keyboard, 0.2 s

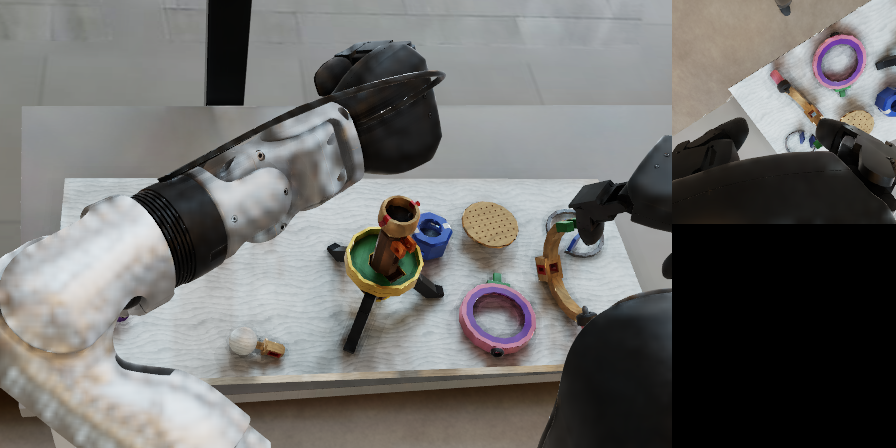R 350 594 470, 1 100 0, -92 1 40, 60, tips -24 62 126, -23 132 118, -53 60 56. L 75 495 499, -28 63 72, 94 4 33, 25, tips 2 66 127, 2 99 131, 42 40 58. Camera 780, 11 78 62, 99 -14 0

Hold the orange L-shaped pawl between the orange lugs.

R> z5 L> a13 f25 w5 k1 e1 l1 x4
